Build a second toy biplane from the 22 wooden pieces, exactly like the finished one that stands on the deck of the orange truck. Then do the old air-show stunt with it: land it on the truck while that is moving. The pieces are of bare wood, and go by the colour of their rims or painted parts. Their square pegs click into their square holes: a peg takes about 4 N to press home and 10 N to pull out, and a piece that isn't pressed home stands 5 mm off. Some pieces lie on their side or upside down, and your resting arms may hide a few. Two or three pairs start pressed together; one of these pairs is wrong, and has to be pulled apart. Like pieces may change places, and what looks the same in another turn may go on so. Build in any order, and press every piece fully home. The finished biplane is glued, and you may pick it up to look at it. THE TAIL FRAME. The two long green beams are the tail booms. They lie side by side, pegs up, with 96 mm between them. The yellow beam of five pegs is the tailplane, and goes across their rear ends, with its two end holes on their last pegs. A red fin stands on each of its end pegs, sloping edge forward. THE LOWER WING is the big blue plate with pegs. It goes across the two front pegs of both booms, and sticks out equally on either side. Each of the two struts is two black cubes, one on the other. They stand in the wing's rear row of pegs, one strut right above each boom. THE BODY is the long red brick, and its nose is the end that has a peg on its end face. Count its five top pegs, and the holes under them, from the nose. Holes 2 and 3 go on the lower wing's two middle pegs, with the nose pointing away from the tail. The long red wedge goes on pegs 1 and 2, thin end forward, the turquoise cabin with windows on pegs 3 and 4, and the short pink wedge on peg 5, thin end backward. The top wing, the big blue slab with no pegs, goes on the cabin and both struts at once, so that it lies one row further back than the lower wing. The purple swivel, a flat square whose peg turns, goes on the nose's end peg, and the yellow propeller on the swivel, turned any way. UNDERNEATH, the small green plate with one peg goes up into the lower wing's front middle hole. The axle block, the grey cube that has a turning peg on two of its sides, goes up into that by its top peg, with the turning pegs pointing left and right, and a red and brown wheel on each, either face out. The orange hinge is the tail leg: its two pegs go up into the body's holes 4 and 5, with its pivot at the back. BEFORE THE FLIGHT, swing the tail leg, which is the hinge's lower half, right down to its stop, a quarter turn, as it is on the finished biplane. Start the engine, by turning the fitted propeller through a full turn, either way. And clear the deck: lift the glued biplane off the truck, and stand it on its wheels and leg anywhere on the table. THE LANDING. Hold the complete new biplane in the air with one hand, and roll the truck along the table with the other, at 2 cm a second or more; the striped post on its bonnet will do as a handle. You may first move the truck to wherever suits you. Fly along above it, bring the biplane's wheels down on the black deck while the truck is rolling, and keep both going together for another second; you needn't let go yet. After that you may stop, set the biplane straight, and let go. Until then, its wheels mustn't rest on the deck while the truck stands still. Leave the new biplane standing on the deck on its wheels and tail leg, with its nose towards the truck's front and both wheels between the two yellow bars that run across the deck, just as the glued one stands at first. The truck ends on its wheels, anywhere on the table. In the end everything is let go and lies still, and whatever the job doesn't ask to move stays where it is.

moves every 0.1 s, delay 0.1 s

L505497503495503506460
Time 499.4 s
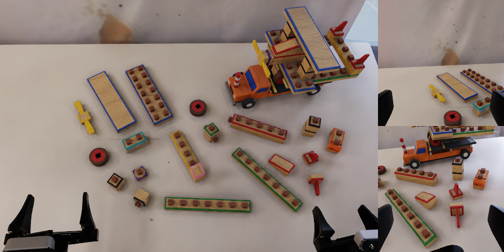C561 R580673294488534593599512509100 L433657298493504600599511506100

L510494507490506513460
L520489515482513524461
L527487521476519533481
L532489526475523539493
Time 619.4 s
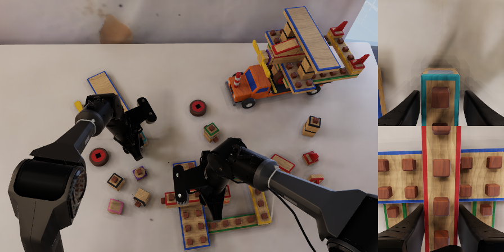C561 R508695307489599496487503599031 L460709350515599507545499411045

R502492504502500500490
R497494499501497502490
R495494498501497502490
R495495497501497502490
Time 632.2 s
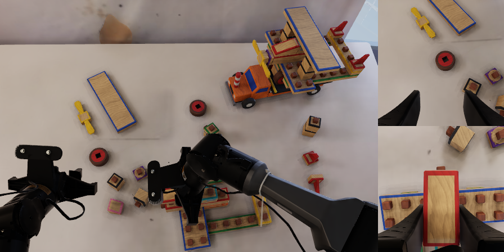C561 R492684300483598494487503599031 L429667311496576565600504502045

R505518506 L484499493505488496500
R504510507 L493498498503494498500
R503506506 L497497501502497499500
R502504505 L498496501
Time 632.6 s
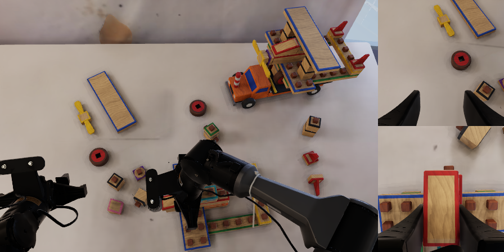C561 R493687301484599494485504599031 L425667309492574566599501511045

R502504505 L498497500
R503504505 L498497500
R503504504 L498497500
R502503503 L498498500
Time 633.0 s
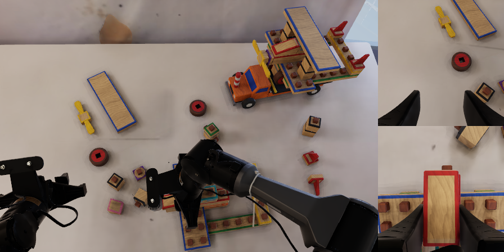C561 R493687301484599494486504599031 L425667309491574567599501512045

R501502502
hold
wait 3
R501501502501498499490
R503502504502497497490
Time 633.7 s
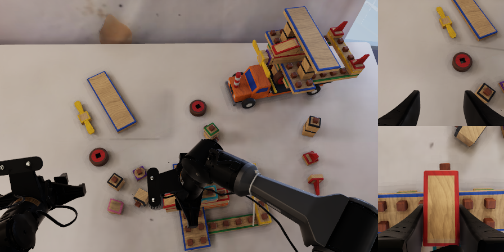C561 R494688302484599494486503599031 L425667309491574567599501512045

R503503504502497498490
R502502504
R501501502
hold
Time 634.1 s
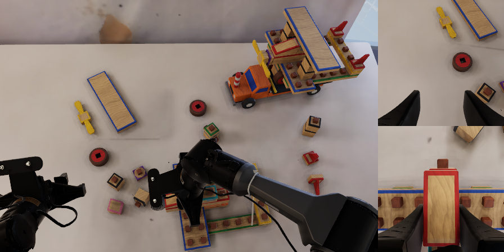C561 R495689303487599496483502599031 L425667309491574567599501512045

hold
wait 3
R501502500
R500503500
R501503500
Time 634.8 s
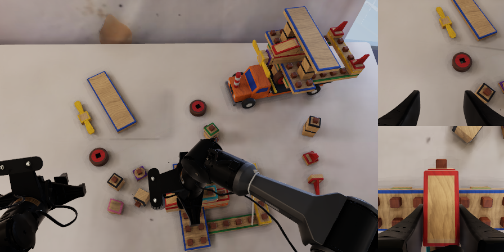C561 R495689303486599496483501599031 L425667309491574567599501512045

R501503500
R500503500
R499504500
R499504500
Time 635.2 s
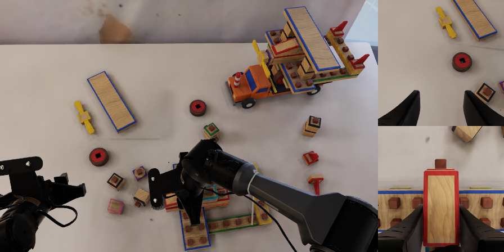C561 R495690304486599496483501599031 L425667309491574567599501512045

R499505500
R504515498498499496490
R510524495497499493490
R516531491495499490490
R523542488493499486490
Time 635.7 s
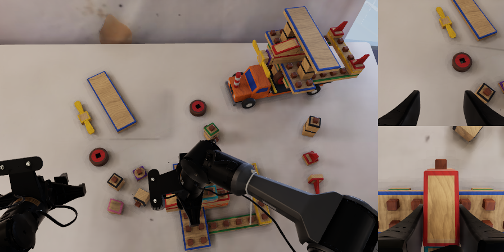C561 R495692304487599496483502599031 L425667309491574567599501512045

R523540488493499487490
R522536489494499488490
R512521494497499493490
R503507498499500498490
R499502500500500500490
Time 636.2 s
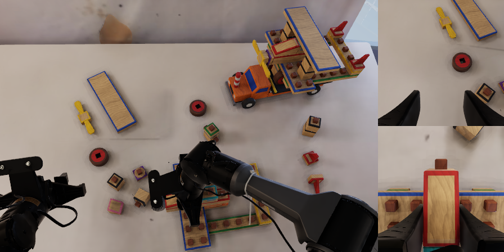C561 R495693304487599496483502599031 L425667309491574567599501512045

R497497501501500501490
R498498500
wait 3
R500499500500500500515 L504504501496507503500
R500499500500500500515 L508509502493515507500
R502484501500500500512 L515516502486528513500
R503470501 L521525501480537516500
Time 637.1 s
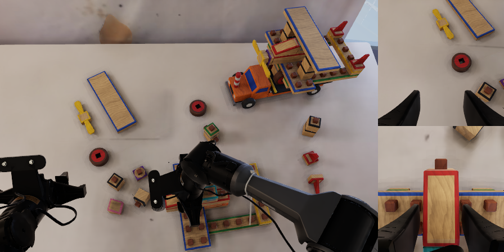C561 R494693304487599496483502598044 L426666310493575566600507503045

R500447511504503505500 L525529498478544517500
R497429519507505510500 L526530496478547517500
R518432531508515513500 L525530494479549516500
R541443539508524513500 L525529492480550514500
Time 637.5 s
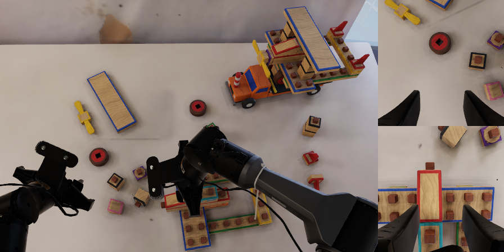C561 R494677308481598501485496599044 L433674311505587549587521455045

R562458539506530511500 L524528490481551513500
R569466536505533511500 L524527488482552511500
R574471529505534512500 L523526486482553509500
R576473524506535512500 L522525484483553507500
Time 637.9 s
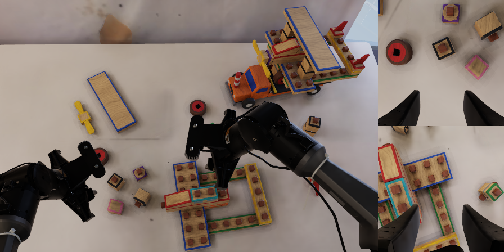C561 R514663321473595516519489598044 L441682311514595526546517413045

R578478517507536512500 L520526482484549505500
R579481511507536513500 L519527482485546503500
R581486503507537513500 L514527484488532502500
R582490498508538513500 L509525487492519501500
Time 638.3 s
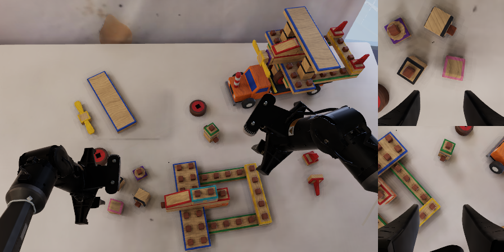C561 R541657327473590535557486581044 L447690308518598505495506400045

R580497489508540513500 L505518489494509501500
R579501483509541513500 L502512490495504501500
R576508476509542512500 L501508491496502501500
R574513471510543512500 L501507490496502501500
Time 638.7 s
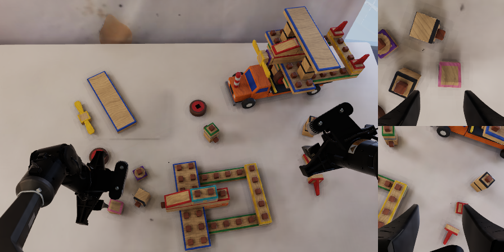C561 R570657324483584552588489546044 L449693308518598501484504401045

R565518468509540511500 L501507490496502501500
R556520467509537510500 L501507490495502501500
R539516475507528508500 L500506492496501501500
R525511483506520506500 L499504494
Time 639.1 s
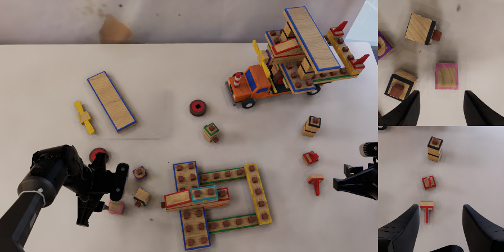C561 R591663313501578562600496503044 L449694306517598499483502402045

R512504492505511504500 L499502495
R505500498504506503500 L500500497
R501497501503503502500
R500497501502502501500
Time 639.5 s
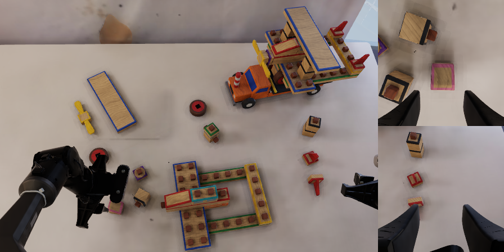C561 R596666309507577564599500490044 L449695305517599497482500402045

R499497501
R499497501
R500498501
hold
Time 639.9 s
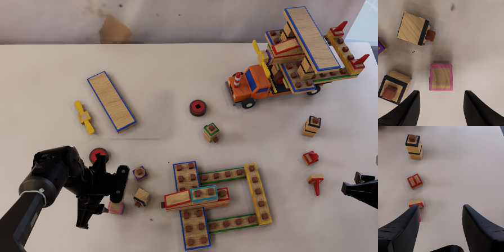C561 R596665309507576564599501488044 L449695305517599497483500402045

hold
hold
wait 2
L502511500
L504523500500501499500
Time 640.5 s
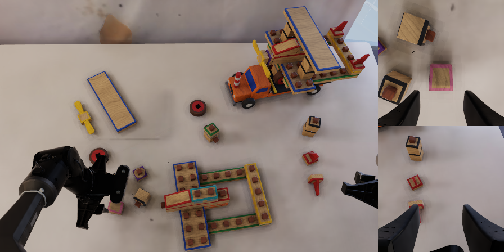C561 R596665310507576565599501488044 L449695305517599496482499402045

L505530501
L506531503
L506526504
L505521504
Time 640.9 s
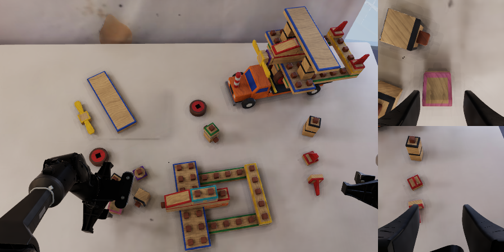C561 R596665310507576565599501488044 L450704304517598495482498402045

L504514504
L503509504
L502505503
L501503502
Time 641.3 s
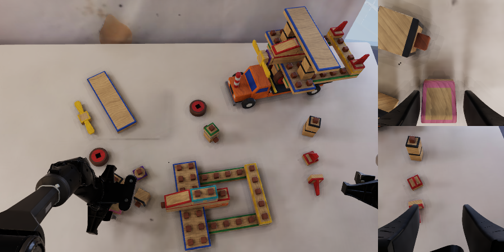C561 R596665310507576565599501488044 L451708304517598495482498402045

L501502502
L501502502
L501501502
L501501502
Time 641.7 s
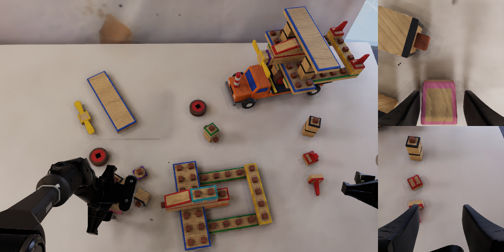C561 R596665310507576565599501488044 L451709304517598495482499402045

L501501502
hold
hold
hold
